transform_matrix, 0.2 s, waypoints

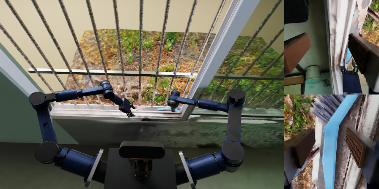R 529 -266 31, 21 -11 -97, -97 -14 -19, 44. L 401 59 171, 13 -43 -89, 99 0 14, 54. Camera -148 7 1216, 56 -1 -83, 2 -100 2
right matrix: 0.113 -0.971 0.210 0.529 -0.984 -0.139 -0.113 -0.266 0.139 -0.194 -0.971 0.031; gripper: 0.044
left matrix: 0.058 0.990 0.129 0.401 0.902 0.004 -0.431 0.059 -0.428 0.141 -0.893 0.171; gripper: 0.054

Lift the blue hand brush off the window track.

right matrix: 0.114 -0.971 0.211 0.529 -0.984 -0.140 -0.112 -0.266 0.139 -0.195 -0.971 0.030; gripper: 0.043
left matrix: 0.057 0.990 0.128 0.401 0.903 0.004 -0.431 0.060 -0.427 0.140 -0.893 0.171; gripper: 0.052
